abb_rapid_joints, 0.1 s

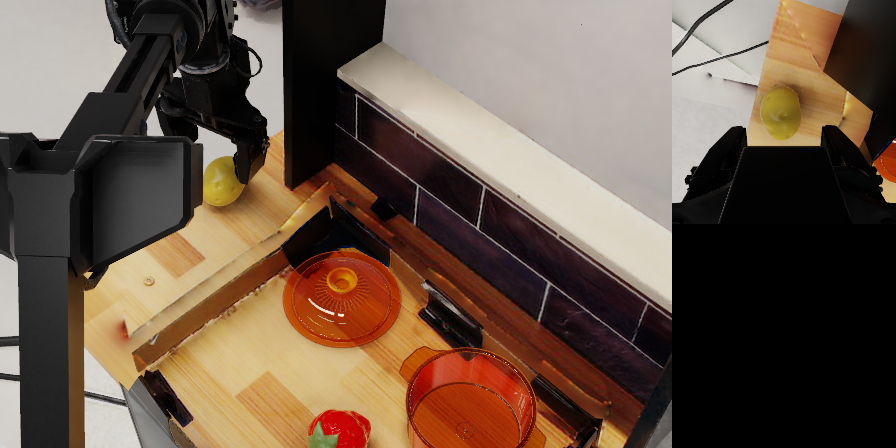R joints 40 42 -26 1 73 27, 344 288 61, 3 0 -100, 22 -98 1, 56. Camera 18 -148 610, 47 44 -77, 68 -73 0
MoveAbsJ [39.9,42.4,-26.3,0.9,72.5,26.9], vmax, fine, tool0;
g_MoveTo 56.0;

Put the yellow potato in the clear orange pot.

MoveAbsJ [39.4,44.7,-26.1,1.3,71.8,26.2], vmax, fine, tool0;
